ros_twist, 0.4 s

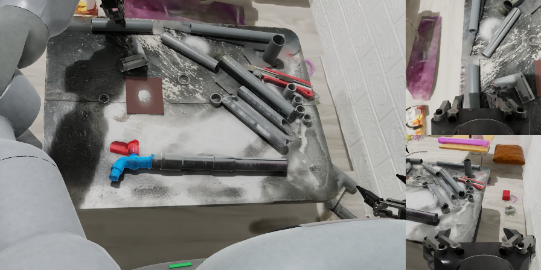R 290 -343 105, 77 20 -60, 23 -97 -2, 97. L 710 123 58, 18 -31 -93, -98 -6 -17, 42. Camera -6 209 841, 46 -25 -85, -12 -97 22

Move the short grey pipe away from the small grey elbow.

right_twist: {linear: {x: 0.000, y: 0.000, z: 0.000}, angular: {x: 0.00, y: 0.00, z: 0.00}}
right_gripper: {position: 0.097}
left_twist: {linear: {x: 0.009, y: -0.005, z: -0.012}, angular: {x: 0.02, y: 0.00, z: -0.01}}
left_gripper: {position: 0.041}
